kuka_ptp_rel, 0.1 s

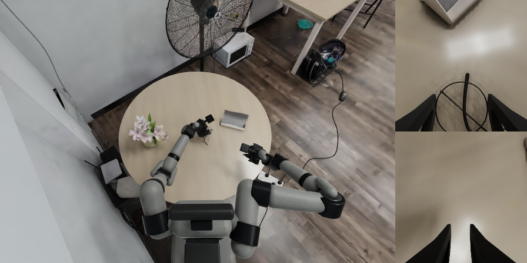R joints -10 101 -31 -131 30 4 -23, 386 -252 101, 40 48 -78, 90 -35 25, 19. L joints -22 1 -26 -80 -23 41 -55, 577 -41 40, 26 -57 -78, -91 -42 1, 51. Camera -82 -3 1201, 49 2 -87, 0 -100 -2

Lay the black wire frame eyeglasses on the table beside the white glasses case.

R: GRIP(19.6)
L: PTP_REL {A1 2.00, A2 -1.37, A3 -0.95, A4 -2.50, A5 -0.13, A6 4.12, A7 3.99}
L: GRIP(47.9)
